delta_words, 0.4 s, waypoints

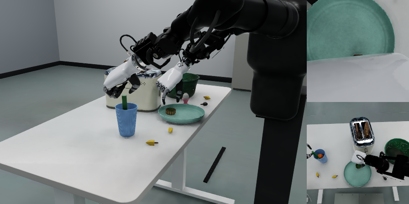R 78 388 1193, 12 97 -23, -89 1 -45, 59, tips -45 112 187, -43 187 202, -49 123 148, -68 130 137, -88 137 128. L -101 273 954, 11 71 70, -99 2 13, 31, tips 36 109 189, 39 177 200, 43 125 148, 65 130 141, 85 134 133. Camera 403, 0 31 95, 100 0 0

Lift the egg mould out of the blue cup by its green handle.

R right 0 tipaway 0 open 6t500501500i500500500 L right 1 down 40 away 6 ccw 1 close 2
